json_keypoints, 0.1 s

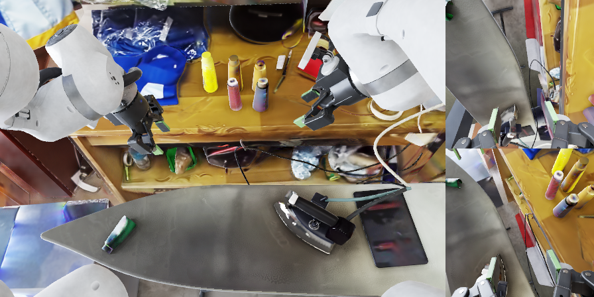R 490 -113 214, 17 56 -81, 96 -29 0, 71. L 469 224 122, -4 -33 -94, 100 -9 -1, 66. Camera -5 -9 845, 53 9 -84, 5 -100 -8
{"right": {"points": [470.3, -180.1, 310.9, 446.9, -99.9, 213.6, 533.8, -125.8, 213.6]}, "left": {"points": [473.5, 264.0, 234.8, 511.8, 220.6, 121.2, 426.1, 228.4, 121.9]}}

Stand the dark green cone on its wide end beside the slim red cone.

{"right": {"points": [470.3, -180.1, 310.8, 447.0, -99.9, 213.5, 533.7, -125.7, 213.5]}, "left": {"points": [416.0, 318.0, 212.3, 463.4, 269.7, 104.3, 377.9, 261.9, 104.4]}}
